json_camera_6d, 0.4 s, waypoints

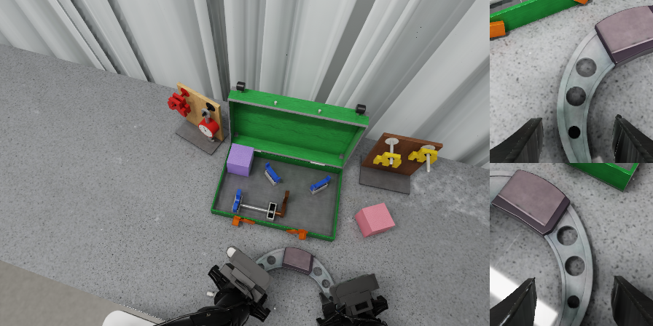R 201 290 691, -18 -13 98, 95 -27 14, 54. L 14 261 705, 37 -4 93, 79 55 -29, 53. Camera 807, 0 -45 -89
{"right": {"position": [0.201, 0.290, 0.691], "rotation": [-0.242, -0.955, -0.172, 0.954, -0.267, 0.137], "gripper": 0.054}, "left": {"position": [0.014, 0.261, 0.705], "rotation": [0.497, -0.836, -0.235, 0.785, 0.548, -0.289], "gripper": 0.053}}

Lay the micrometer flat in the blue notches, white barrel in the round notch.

{"right": {"position": [0.200, 0.292, 0.738], "rotation": [-0.258, -0.951, -0.173, 0.950, -0.282, 0.136], "gripper": 0.055}, "left": {"position": [0.021, 0.268, 0.749], "rotation": [0.492, -0.839, -0.233, 0.787, 0.543, -0.292], "gripper": 0.052}}
